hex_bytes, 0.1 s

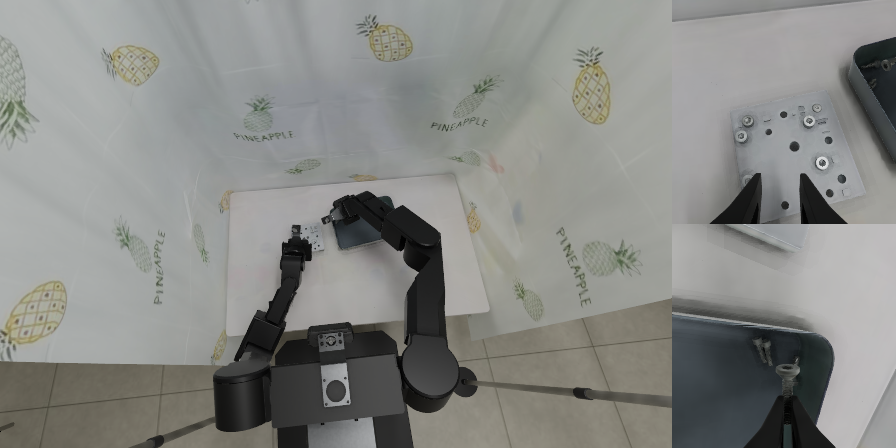R 0 1214 567, -27 93 26, -43 -36 83, 4. L -147 1160 436, 5 67 74, 100 0 -7, 21. Camera 1292, -1 92 40, 100 2 0

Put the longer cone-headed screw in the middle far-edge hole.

7F68007E67F7805808FFB800800800800800800C7F
